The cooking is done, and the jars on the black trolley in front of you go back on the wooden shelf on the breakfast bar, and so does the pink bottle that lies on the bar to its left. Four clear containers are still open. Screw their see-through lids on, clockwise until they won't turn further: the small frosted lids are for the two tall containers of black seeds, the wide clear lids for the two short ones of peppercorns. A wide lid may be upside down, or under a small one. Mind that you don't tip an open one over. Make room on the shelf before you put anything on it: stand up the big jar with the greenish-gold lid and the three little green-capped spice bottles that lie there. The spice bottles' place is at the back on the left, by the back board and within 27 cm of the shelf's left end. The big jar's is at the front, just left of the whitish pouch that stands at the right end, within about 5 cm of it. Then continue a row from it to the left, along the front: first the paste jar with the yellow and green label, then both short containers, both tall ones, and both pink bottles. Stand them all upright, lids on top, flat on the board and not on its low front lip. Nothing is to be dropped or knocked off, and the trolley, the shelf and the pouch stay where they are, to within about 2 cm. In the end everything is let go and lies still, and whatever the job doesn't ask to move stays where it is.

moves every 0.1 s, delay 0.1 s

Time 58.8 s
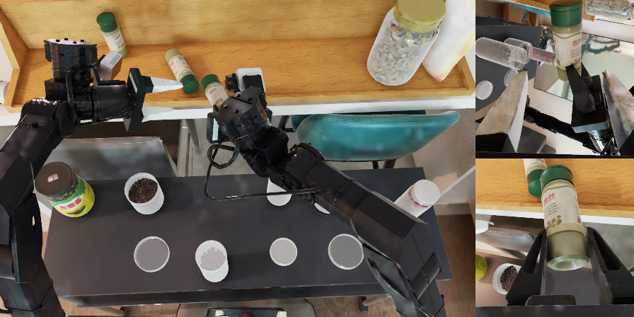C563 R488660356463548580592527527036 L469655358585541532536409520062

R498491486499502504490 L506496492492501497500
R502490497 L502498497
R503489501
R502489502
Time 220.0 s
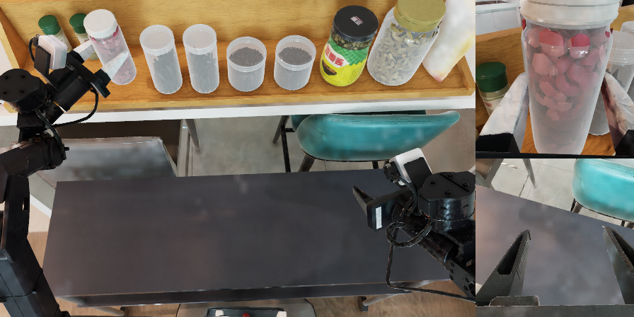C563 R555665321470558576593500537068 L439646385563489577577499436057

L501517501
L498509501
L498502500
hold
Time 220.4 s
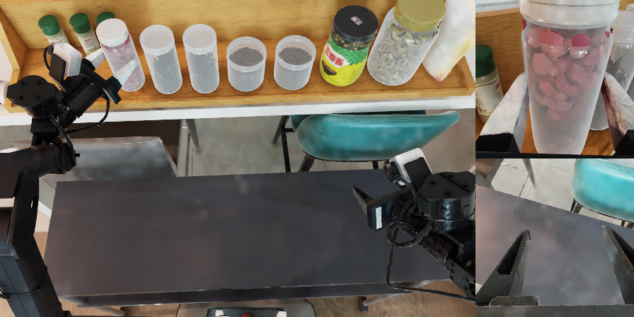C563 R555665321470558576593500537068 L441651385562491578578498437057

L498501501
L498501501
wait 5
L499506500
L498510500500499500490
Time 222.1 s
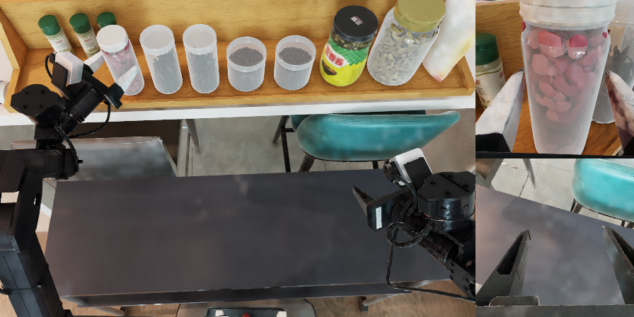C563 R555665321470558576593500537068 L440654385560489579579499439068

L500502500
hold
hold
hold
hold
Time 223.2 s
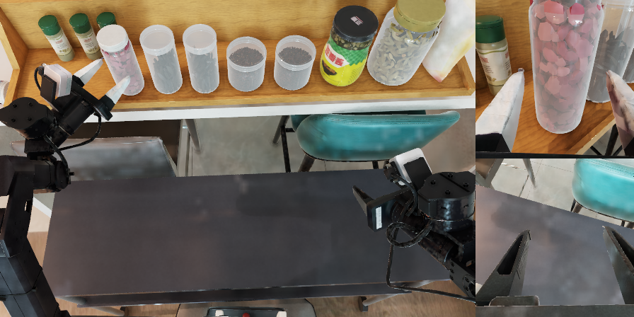C563 R555665321470558576593500537068 L435657378560490579579498439068

L468500491497503502516
L455499509494495501509
L447497520491488500500
L443497529488478499500
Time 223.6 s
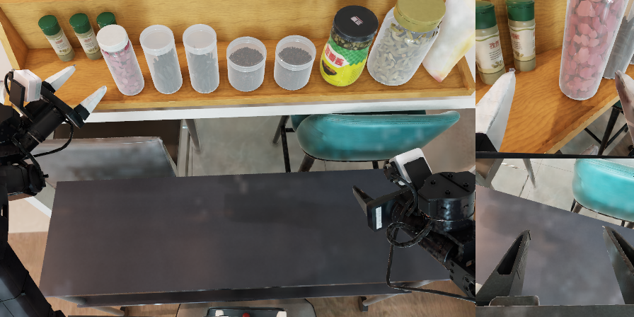C563 R555665321470558576593500537068 L420659377559497581581493441084

L442498533486470498500
L449498522485469497500
L454497511485470497500
L452499498484469495500
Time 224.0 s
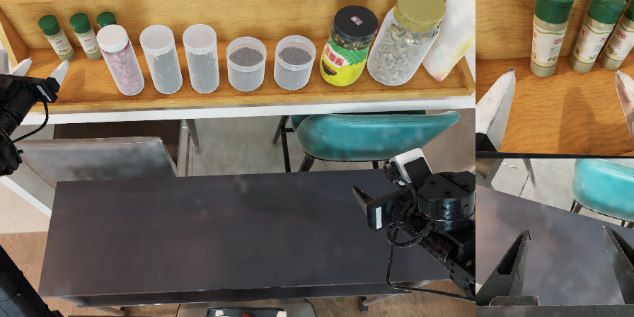C563 R555665321470558576593500537068 L397661388520517597597481483084

L449499491484468493500
L448502485484468490500
L447504483485467487500
L453507486487467485500
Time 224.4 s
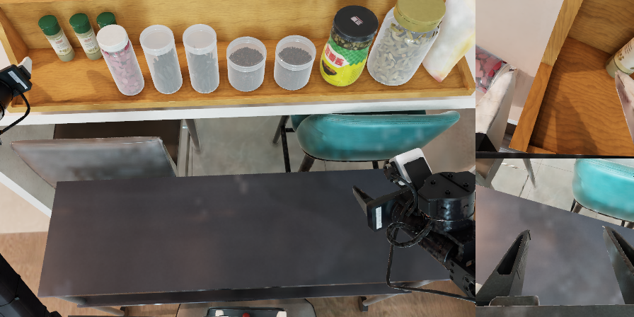C563 R555665321470558576593500537068 L375663384479541589589471535084

L459511490490468485500
L470518498492471486500
L476522504494472488500
L485520508496479492500
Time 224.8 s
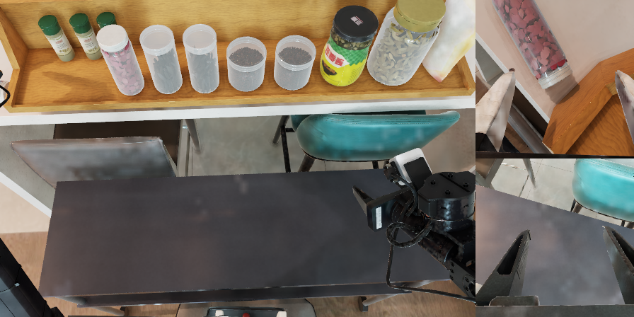C563 R555665321470558576593500537068 L359668379453559565555462574084

L492518508498486495500
L499509507500493497500
L501503505
L501497503
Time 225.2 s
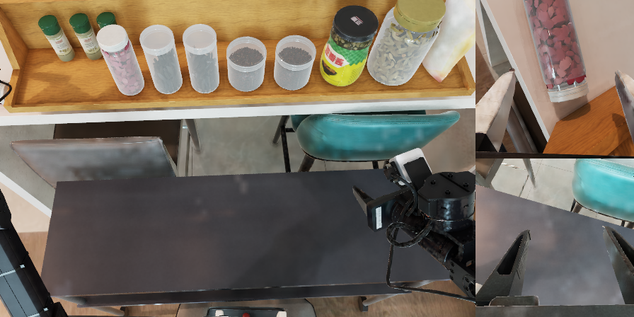C563 R555665321470558576593500537068 L355675381446565553537462585084

L501497502
L502497501
L502498501
L501498501
L501498501
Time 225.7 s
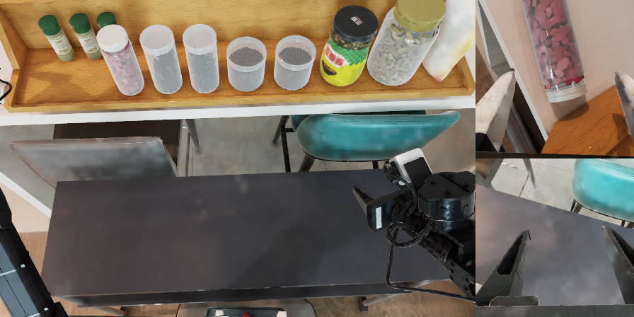C563 R555665321470558576593500537068 L355674381446565554537461584084

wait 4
L496507506
L492514512
L486526515
L483535516
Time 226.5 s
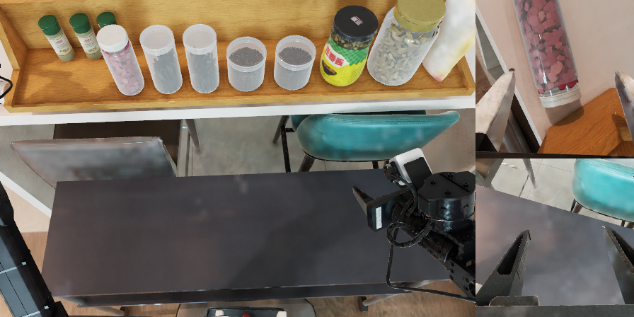C563 R555665321470558576593500537068 L354675384446563555538460584084

L483534514
L484529512
L488522511
L490518509
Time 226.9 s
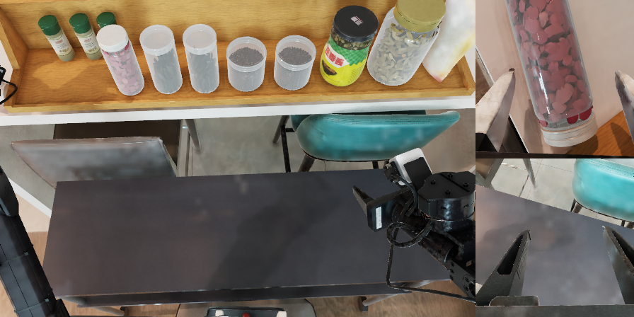C563 R555665321470558576593500537068 L349686390446564554538461584084

L494512505499500500460
L496506501499500500460
L498502500499501500460
L499502499499501500460
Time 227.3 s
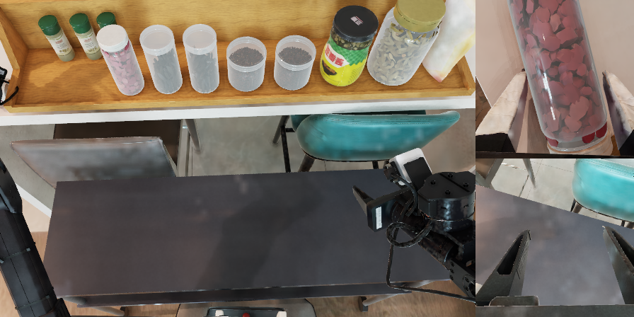C563 R555665321470558576593500537068 L348690392446564554538461584062

L498501500500500500460
L498501499500500500460
L498502499
hold
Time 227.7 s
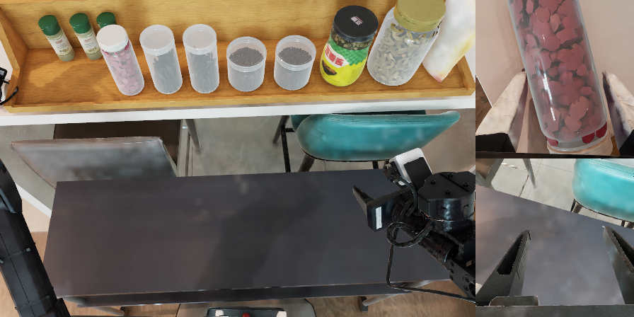C563 R555665321470558576593500537068 L347690392446564554538461584062

hold
hold
L501493498
L501484497
L500478494498501502490
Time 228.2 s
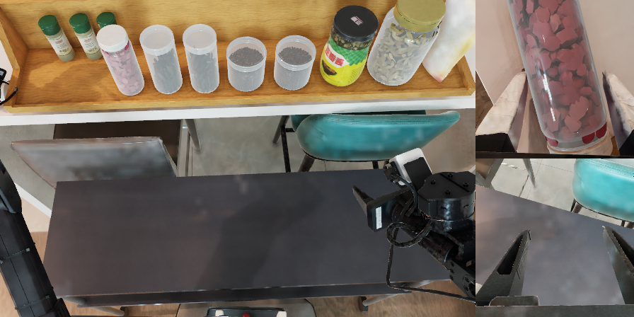C563 R555665321470558576593500537068 L348689391446565553538463585062

L498473492498501504490
L495477477495502503490
L492481464492504501490
L493486453490505496490
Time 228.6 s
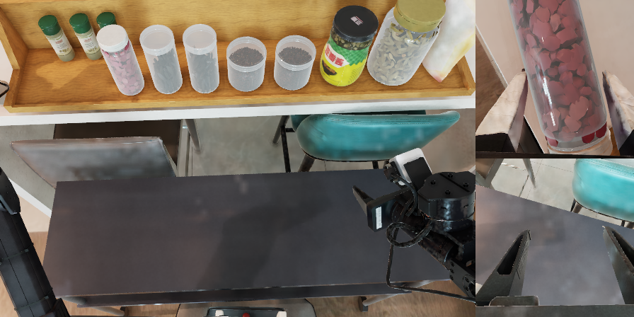C563 R555665321470558576593500537068 L347684385446568549542471586062

L495486452492506494490
L506491453493507491490
L515497454494508487490
L531500460495508482490
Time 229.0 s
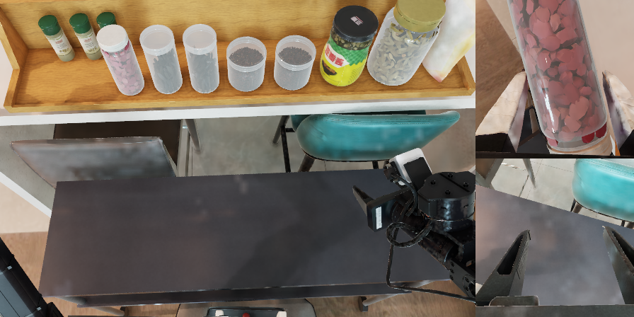C563 R555665321470558576593500537068 L347682367460580545548477584062

L542503465497508479490
L554506472497506477490
L562508475496505475490
L567510481495505474490
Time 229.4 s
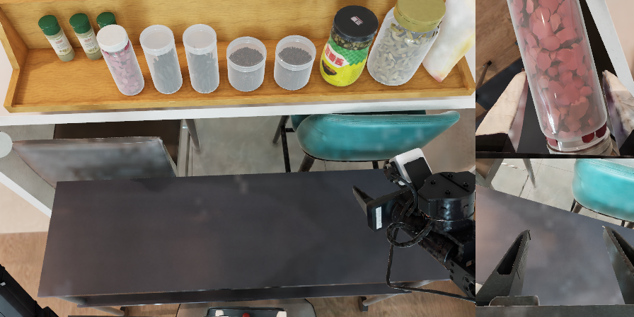C563 R555665321470558576593500537068 L364686353492591541548467582062

L567511483494504474490
L567512486493503475490
L568513486492502475490
L568515487490502474490
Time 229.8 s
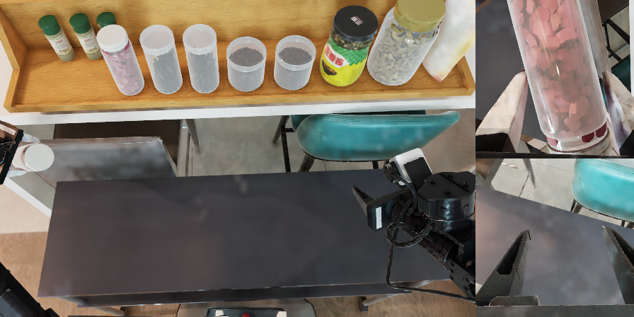C563 R555665321470558576593500537068 L390691346528590533537458583062

L567517487489502474490
L566521489488502474490
L565525489486503473490
L552530492485502475490
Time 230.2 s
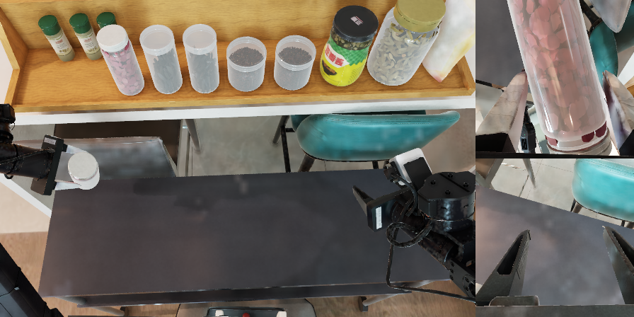C563 R555665321470558576593500537068 L417697341560577519523460589062

L540534495483502478490
L522533499488501487490
L509530500493501494490
L503515500498500498490
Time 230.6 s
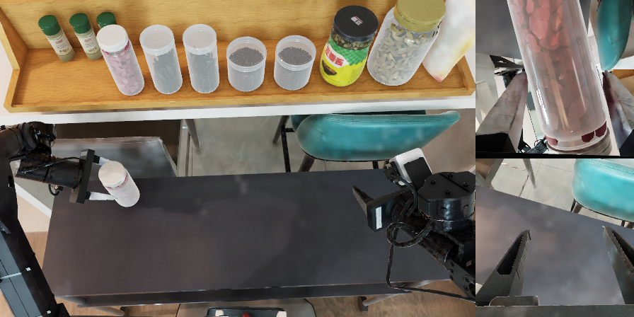C563 R555665321470558576593500537068 L430709339578562505516472595062

L502505500
L502499501
L502498501
L502498501
